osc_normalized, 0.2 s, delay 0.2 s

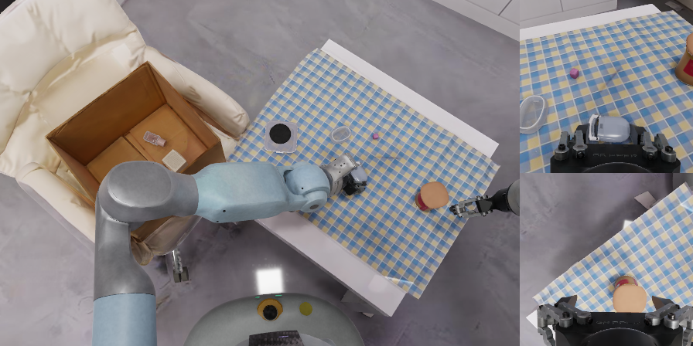R 324 -474 150, 17 2 -99, -18 98 -1, 103. L 457 -272 14, 27 -59 -76, -91 -42 0, 56. Camera 171 18 1075, 28 -3 -96, -10 -99 0

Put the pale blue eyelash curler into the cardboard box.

[0.000, 0.000, 0.000, 0.000, 0.000, 0.000, -1.00, -0.005, 0.006, 0.031, 0.003, 0.011, -0.010, 0.70]
